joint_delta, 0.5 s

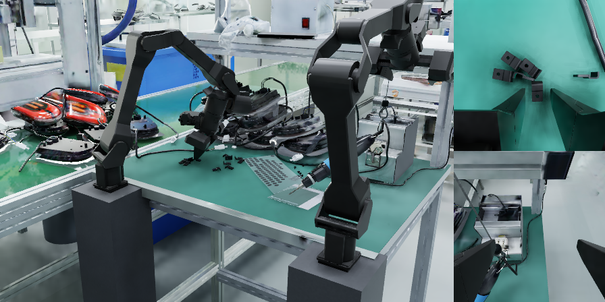R joints 0 69 75 -45 1 0, 349 -315 291, 78 -2 -62, -2 -100 0, 85. L joints -23 110 70 -64 -15 -134, 279 240 21, -10 33 -94, 95 33 2, 25. Camera -777 -592 489, 78 54 -32, 57 -82 0

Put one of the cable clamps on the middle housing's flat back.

L501509492516501496501
